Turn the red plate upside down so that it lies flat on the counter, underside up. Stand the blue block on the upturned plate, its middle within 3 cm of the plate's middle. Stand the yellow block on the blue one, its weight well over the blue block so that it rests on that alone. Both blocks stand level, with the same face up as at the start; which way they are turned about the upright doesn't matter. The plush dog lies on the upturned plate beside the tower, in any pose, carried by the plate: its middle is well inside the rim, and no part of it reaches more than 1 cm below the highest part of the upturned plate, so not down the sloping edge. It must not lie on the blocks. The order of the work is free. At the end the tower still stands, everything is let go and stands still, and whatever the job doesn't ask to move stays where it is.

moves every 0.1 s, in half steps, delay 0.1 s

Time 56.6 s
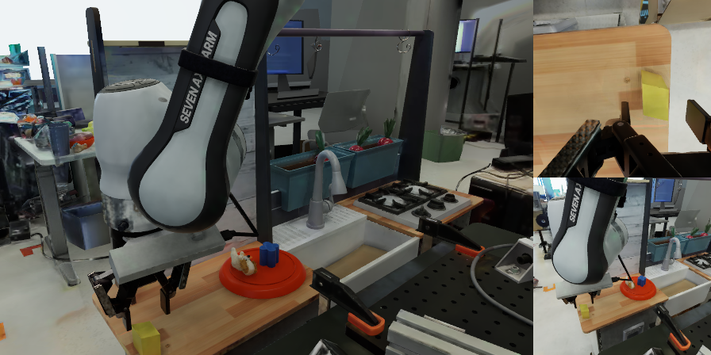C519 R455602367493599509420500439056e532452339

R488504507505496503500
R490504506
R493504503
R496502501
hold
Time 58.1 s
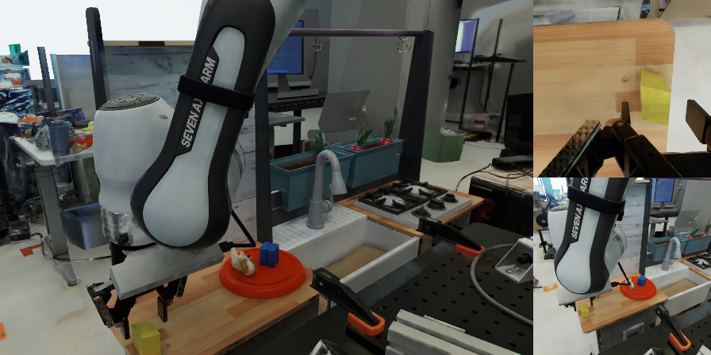C519 R453607368491599511422500437056e530456338

R491534502
R491516504
R493504503
R495500503500498500460
R498500501500498500460
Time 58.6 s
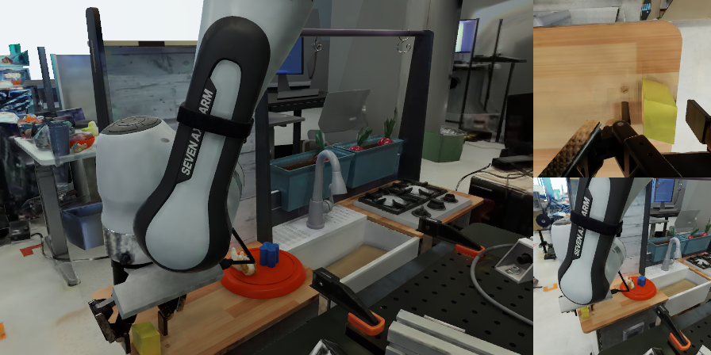C519 R453613368491599511423500437054e528462339

R498500500500498500460
R500502500500498500460
R500502500500498500468
R500502500500498500473
R502476499500498500473
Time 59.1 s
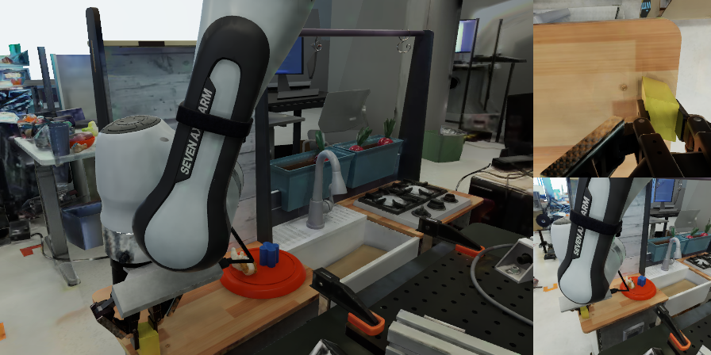C519 R452613368491599511423500436027e529461339

R504452499500498500473
R513420507
R523394516
R548398532
R571412547497500495490
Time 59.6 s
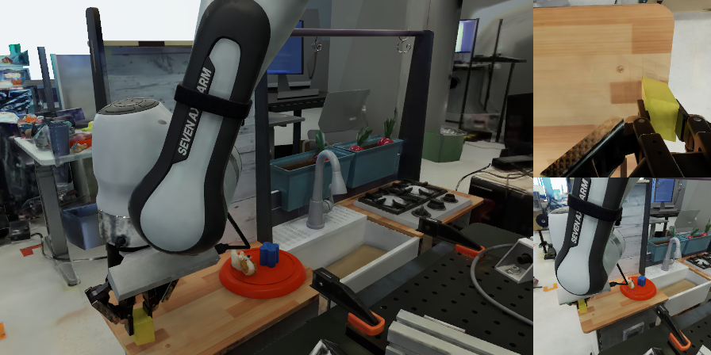C519 R450605370489599512424499435027e530457339

R584430552496500493490
R592448556495498495490
R590458554495498495490
R585464551495498497490
R579466549494498499490
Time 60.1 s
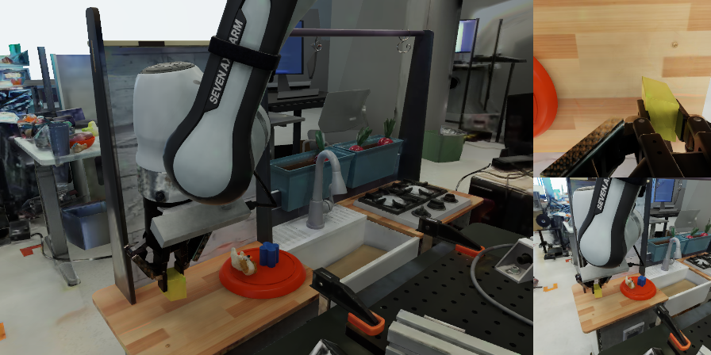C519 R462597384491599513424501435027e538448344

R576468551494498499490
R574468552
R572470554496496501490
R572470554
R570472553
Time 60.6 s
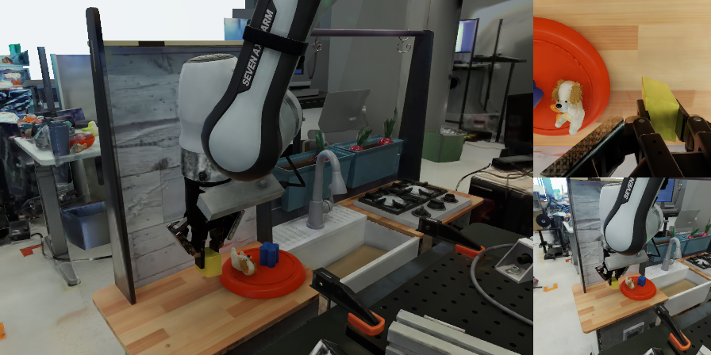C519 R475594398492599512425502434027e545445352

R569472555
R567474555
R565474554
R565476554
R565476554
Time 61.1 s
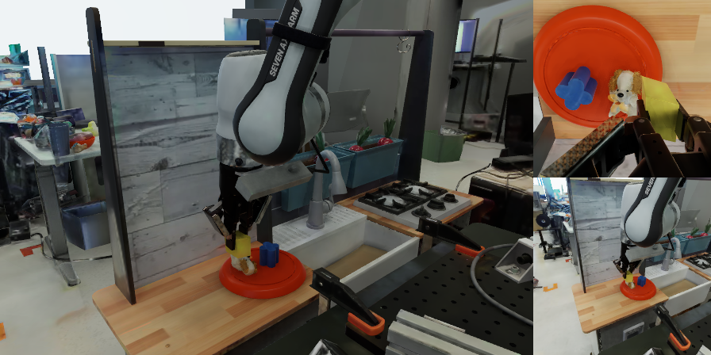C519 R487593412492599512425502433026e552444359

R562478551
R554482543
R543486535
R531490526
R522492520
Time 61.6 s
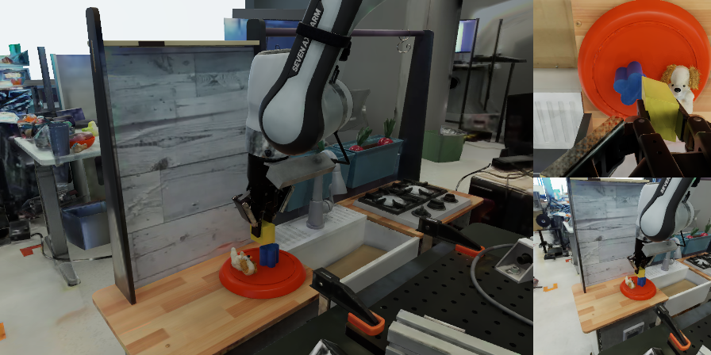C519 R498593423492599512426502433026e559444364

R514492511
R506500508
R501506502
R498512501
R498516501
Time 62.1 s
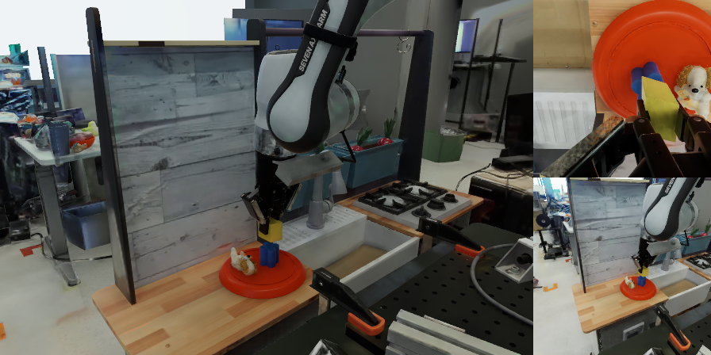C519 R502593425492599512426502433026e561444366

R497516503
R499516506
R499510506
R499504506
R497500505
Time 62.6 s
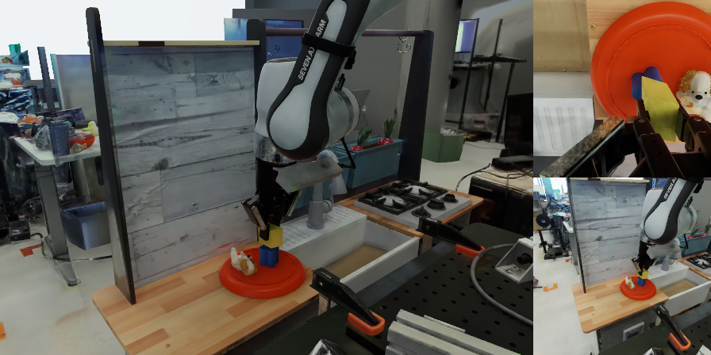C519 R502597425492599511426502433026e561446367

R497496503
R498496501
hold
hold
hold
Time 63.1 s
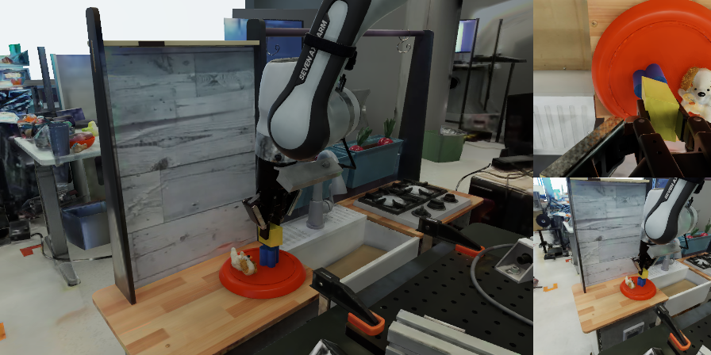C519 R502596426491599511426501433026e561447367

hold
hold
hold
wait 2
R500510500
R498518501
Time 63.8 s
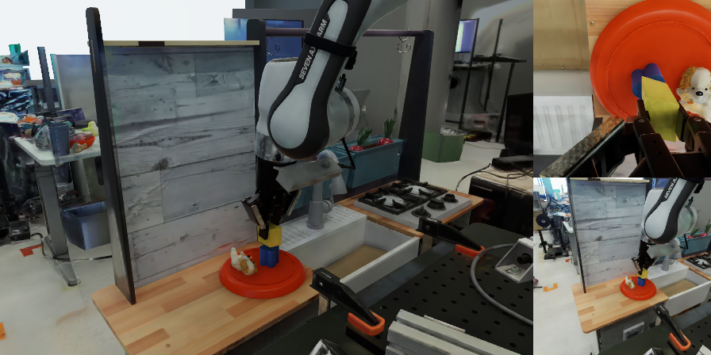C519 R501596426491599510426500433026e562447368

R497520503
R497520505
R496514507502500500520
R496508509502500500520
R498508508500500500520
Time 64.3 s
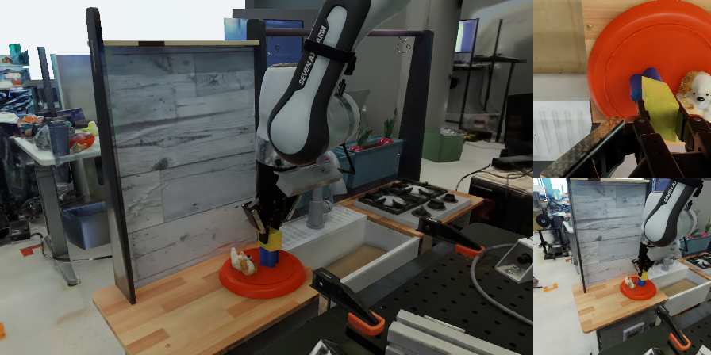C519 R501599425490599510426499433030e561448368

R498508508500500500512
R498506508
R498504508
R499484506
R499462504
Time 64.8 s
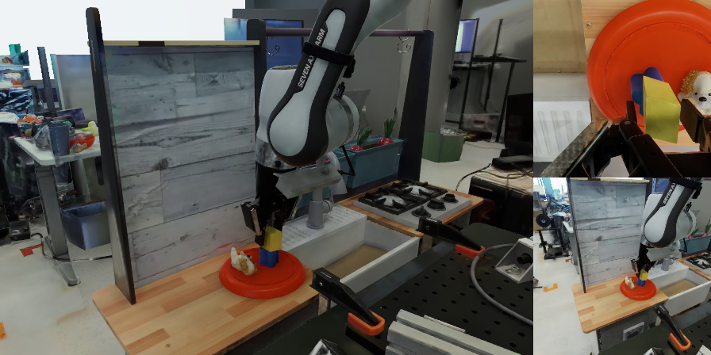C519 R501599426490599510426499433046e561449369

R502434499
R508408492
R522388474
R539376458497498495500
R552384442497498493500
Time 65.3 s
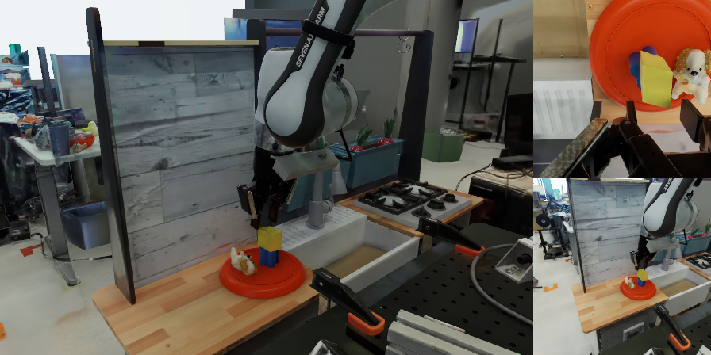C519 R499589428488599511426499433046e564444367

R561398432497500493500
R555428439497500493500
R542456450496500493500
R531474464495500495500
R522484474
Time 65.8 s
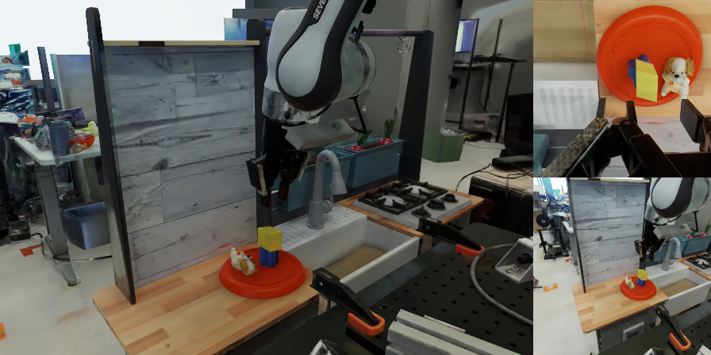C519 R504576423489599511426499433046e569431360

R519488480
R519486482
R516486485
R511486490
R505490495
